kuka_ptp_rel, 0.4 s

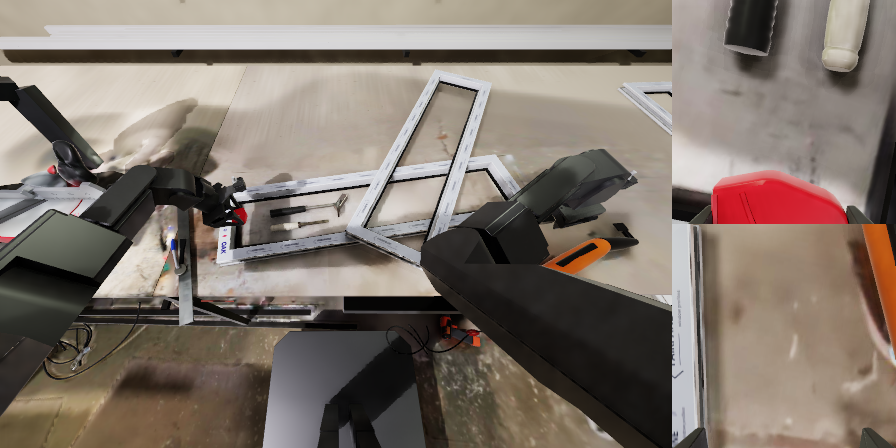R joints -39 -4 -57 -80 38 -26 80, 505 -496 162, 6 -33 -94, -99 -16 0, 59. L joints 32 -39 -32 60 23 -65 -39, 558 307 82, 14 -37 -92, -94 -34 -1, 50. Torso joints 20. Base. Camera 217 27 626, 50 0 -87, 0 -100 0

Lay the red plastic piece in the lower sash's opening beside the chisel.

R: GRIP(60.0)
L: PTP_REL {A1 7.25, A2 5.01, A3 -7.87, A4 -10.53, A5 -18.09, A6 -3.67, A7 20.34}
L: GRIP(7.1)
SET_base({forward 0.0, left 0.0, turn_left -0.07})
